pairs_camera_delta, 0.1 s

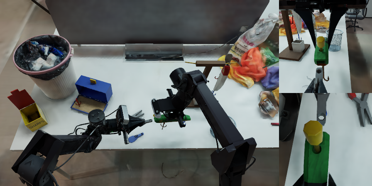R 118 100 793, -31 60 74, -18 -80 57, 24. L 8 117 786, 98 -14 16, 20 78 -59, 3. Camera 867, 1 -57 -82

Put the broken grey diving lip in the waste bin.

R: position x=+0 y=+0 z=+0 grip=-24 | L: position x=-39 y=-2 z=-6 rotation rx=-0.6 ry=-1.1 rz=-0.8 grip=-3
